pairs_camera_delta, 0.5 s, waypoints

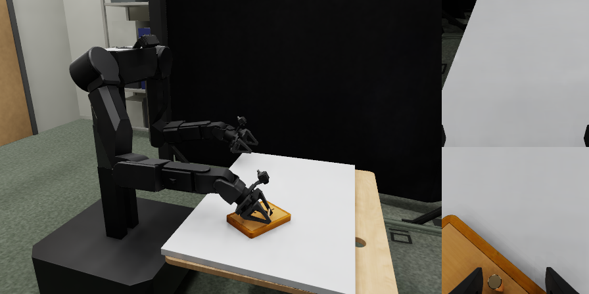R 139 205 1004, 78 62 3, -23 33 -92, 44. L 140 -1 1497, 87 46 -18, -36 35 -86, 99. Camera 581, 0 -94 -34

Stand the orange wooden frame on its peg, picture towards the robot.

R: position x=+4 y=-2 z=+8 rotation rx=+0.4 ry=-0.3 rz=-0.3 grip=-1
